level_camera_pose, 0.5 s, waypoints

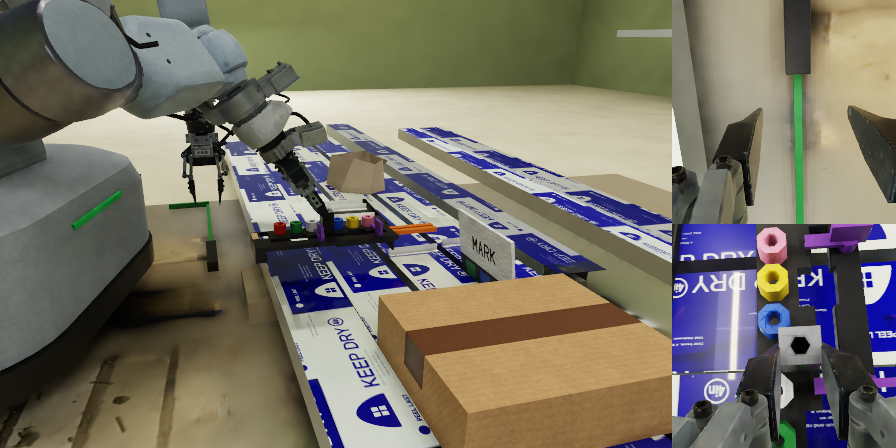R -20 281 826, 53 84 13, 26 -1 -96, 22. L -282 340 1083, 4 99 -16, -97 0 -25, 49. Camera 448, 0 34 94, 100 0 0
R495570456553584513526499404022 L430585521504599484403500475049

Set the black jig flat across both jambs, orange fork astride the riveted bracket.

R493574459553584513526498404000 L430585521505599483403500475050
